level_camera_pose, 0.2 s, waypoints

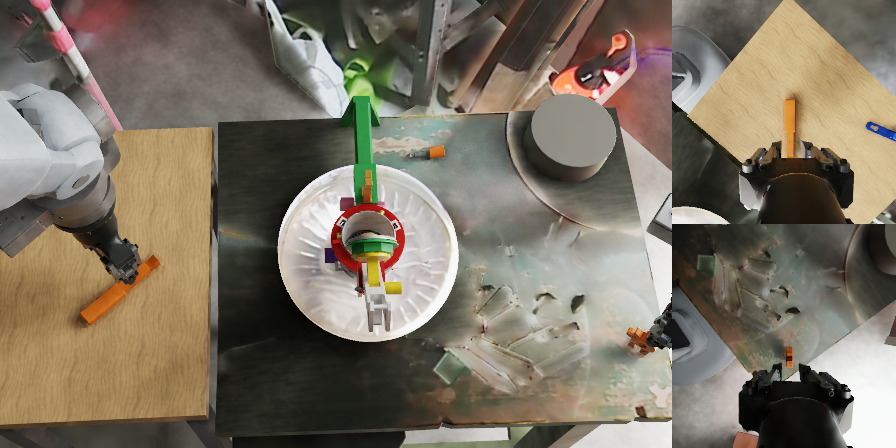R 371 902 297, -1 100 3, 60 -2 80, 26. L -261 917 379, -1 100 -1, -71 0 71, 31. Camera 959, 0 90 44, 100 0 0
R593726324499600503560498580026 L435729345499600499429500571031

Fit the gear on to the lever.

R592728325499600503560498580026 L435732345500600501430499571029
